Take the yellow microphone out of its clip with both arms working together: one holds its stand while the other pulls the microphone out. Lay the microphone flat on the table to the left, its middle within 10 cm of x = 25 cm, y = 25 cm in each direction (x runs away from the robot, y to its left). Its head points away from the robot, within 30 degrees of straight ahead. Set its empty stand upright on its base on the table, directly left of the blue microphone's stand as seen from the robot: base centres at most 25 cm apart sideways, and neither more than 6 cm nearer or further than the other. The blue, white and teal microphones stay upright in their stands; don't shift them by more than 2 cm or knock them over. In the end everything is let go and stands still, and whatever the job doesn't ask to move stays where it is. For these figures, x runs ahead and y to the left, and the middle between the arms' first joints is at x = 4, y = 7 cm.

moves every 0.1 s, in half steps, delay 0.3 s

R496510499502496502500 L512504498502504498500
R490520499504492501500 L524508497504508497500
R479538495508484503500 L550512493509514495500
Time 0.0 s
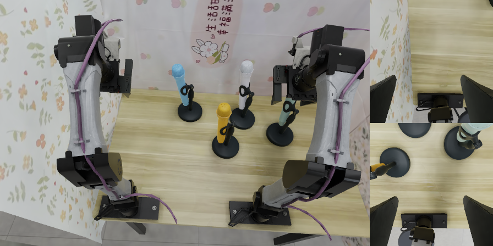C557 R583639360503588548600499496087 L448638365501587549600501497087

R468546490515478506500 L573508490517522492500
R470532488513480504500 L561500488515516492500
R466532489513474506500 L565504485514518488500
R463538495515470506500 L575510490514520486500
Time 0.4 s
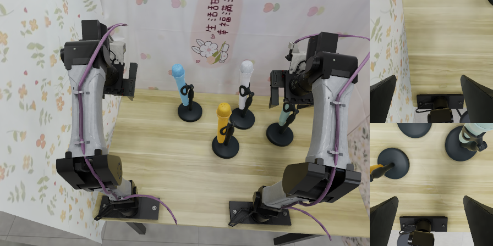C557 R582647360501587549600500499087 L454642365505586550599501489087

R458552492515466508500 L591516485514524484500
R467530494511474507500 L565506487510516486500
R467524494511472507500 L563508485510516486500
R468524500517470508500 L573510488514520486500
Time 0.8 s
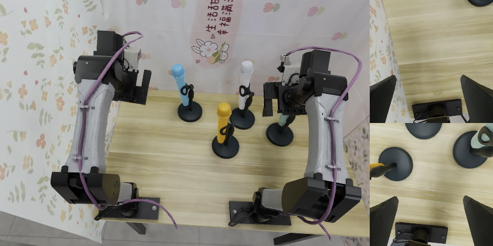C557 R578655359493584554600502509087 L465645364514582555597498477087

R465532495517466510500 L589514484514524484500
R465528493517462510500 L590514479514526484500
R465524495519460509500 L590516479514526484500
R471518498519462509500 L580514481512524484500
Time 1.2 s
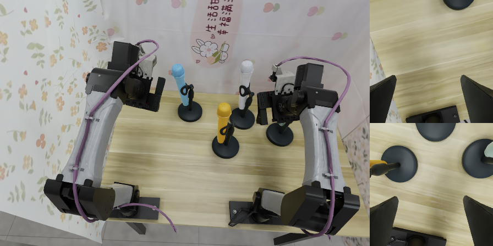C557 R574662358484581556598504521087 L476648362525577558594496466087

R471516498521462509500 L578514481512526484500
R471518498524458511500 L582514481514530484500
R473512498521464509500 L570512480512526484500
R471512498521460509500 L572512478512528484500
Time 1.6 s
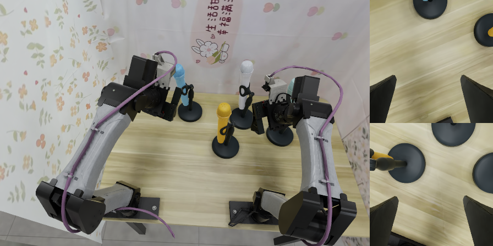C557 R571668357472576558593506537087 L490652360538570560587494452087

R470514500524458511500 L578510479514530484500
R474512500523464509500 L568508479510528486500
R474510500523464509500 L566510479511528488500
R474508500523464509500 L564508481512528486500
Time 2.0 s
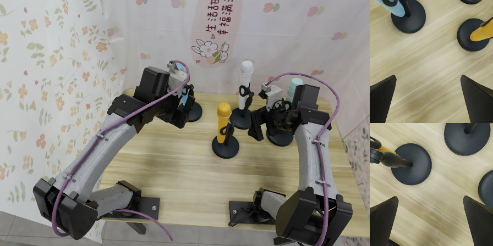C557 R568673356458570557584507554087 L503655358553561558577493437087

R476508501523466509500 L564508479512528488500
R480502503519474507500 L542504482509522493500
R482502502517476508500 L536502483507520493500
R484502502515480508500 L535500487509518493500
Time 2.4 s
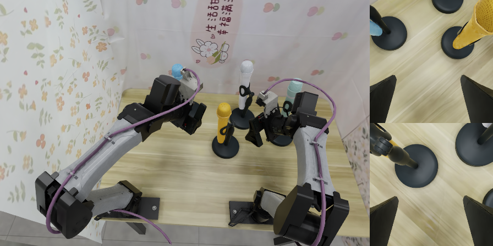C557 R565677356447565555575505566087 L513658356564555555569493428087

R484504504513480506500 L537502487507520495500
R486502504513482506500 L531502488507518495500
R488500504511484507500 L529504490505516495500
R490498503511488507500 L523506489504514497500
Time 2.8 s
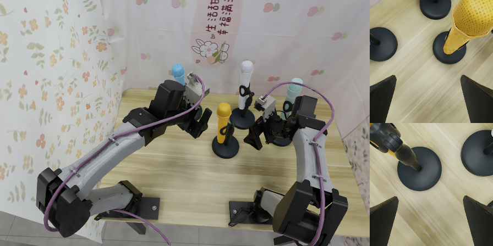C557 R563678356442562553569504572087 L518658355569550552563494423087

R490498503511490507500 L523504489504514497500
R490500501509490507500 L523504491506514497500
R490500501509488507500 L525504490506514497500
R490498503509490505500 L521504491504512497500
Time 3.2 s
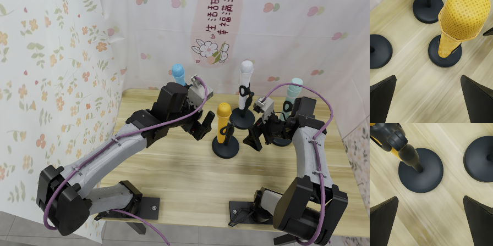C557 R563679356439560552566502575087 L520659355572548550560494420087

R492496503507492505500 L515502492502510498500
R492496501507494505500 L511500494502508500500
R492494503505496505500 L509498495502506500500
R494494501505496505500 L509498495502506500500
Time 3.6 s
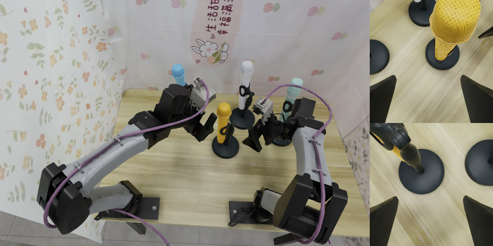C557 R562680356437559551564501577087 L522660354573547549558495418087

R496494503505498503500 L507496495502506498500
R498496502 L506496497
L506498497
hold
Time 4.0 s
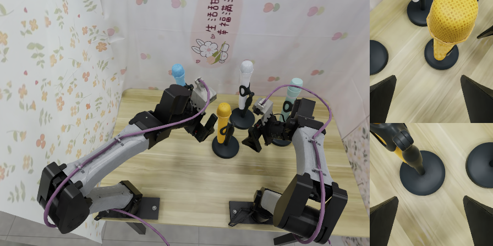C557 R562680356435557551563501578087 L523660354574547548556495418087

hold
hold
hold
R494502501500496502490 L506502501502500498492
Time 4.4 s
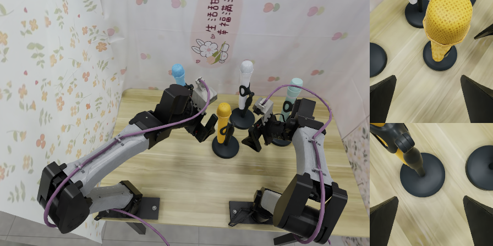C557 R561679356435556551562501578087 L523660354575546547555495417087

R486506502503494504490 L515504504503500495492
R471512506503484508481 L529510506507502489486
R454518506504478512487 L538516509510502484491
R445520508504472516479 L542522510507502481487
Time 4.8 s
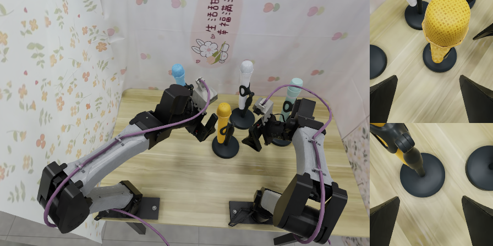C557 R561679356434555552562500579078 L525659354577544547554496416079

R444516504504472516486 L538524511506500483492
R450512503504474514492 L532522510502500486495
R462506501506480511500 L521518503499498490500
R468506502505484509500 L517514504497498490500
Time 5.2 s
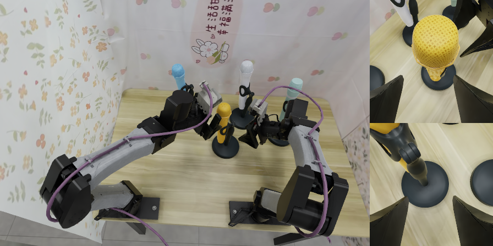C557 R554683358425549544551502586051 L533660357583528548550499414063

R470506502503486508500 L515508506499498490500
R472508500501486508500 L513510508499498492500
R474508500501486508500 L513512504497498492500
R478506499501488506500 L513510504497498494500
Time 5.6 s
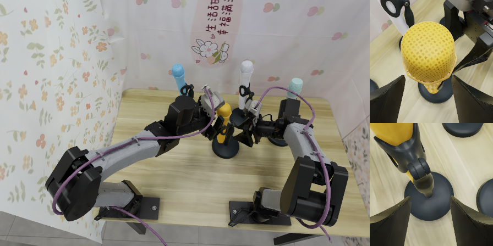C557 R550684360420545540545501589051 L537661358585522548549499413063

R478506501501488506500 L511510505497498494500
R476504501503488506500 L511508507497498492500
R482504500503490504500 L505508505495498495500
R486500498500494502500 L502508502494498497500
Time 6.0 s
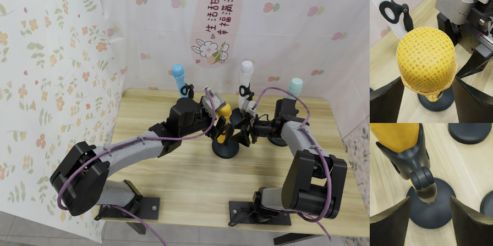C557 R547685360417542536540502592051 L539662359586518548549499413063

R490500497 L500504500
R492502497
R492502497498496502460 L500504500496498499460
R492502497498496502460 L500504500496498499460
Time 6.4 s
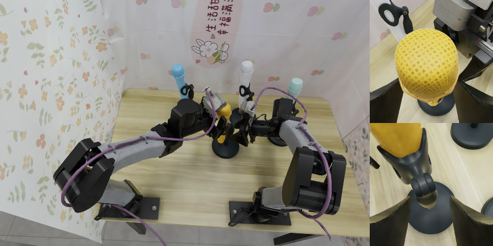C557 R546686360415540534537500593051 L540663359586516548549498413063

R494502499498498500468 L498504500496498499460
R496502499498498500477 L498504500496498501466
R496502499498498500477 L498502500498498500466
R496502499498498500477 L498502500498498500466
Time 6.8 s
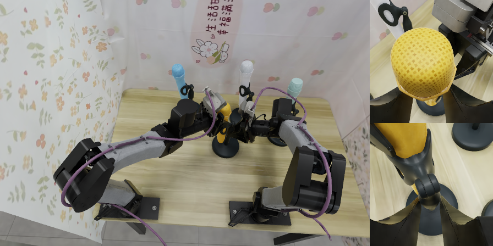C557 R545686360415540534537500593024 L540663359586516548549498413035

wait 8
L500490498
L498478498
L496448501
L496418503
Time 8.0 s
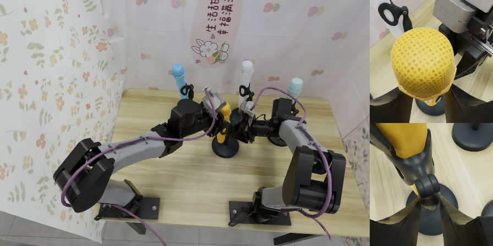C557 R545686360414540533536500593024 L540663359586517548549497413035

R504500501 L497376505507502493490
R506500501 L497334506514504488490
R508502503 L503336506522506481490
R513504508501504494490 L507342509529506474490
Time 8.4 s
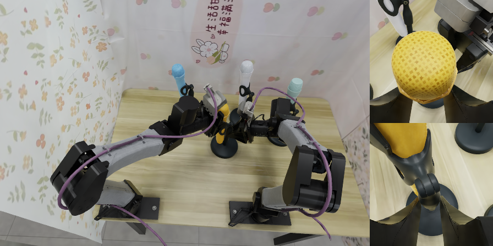C557 R544686360413539531534501594024 L538663358583529548551493415035

R516506512505504489490 L509350509532506469490
R516506510505504489490 L509352509532506469490
R511504509503504494490 L503328508529506474490
R506502503 L497326505520506483490
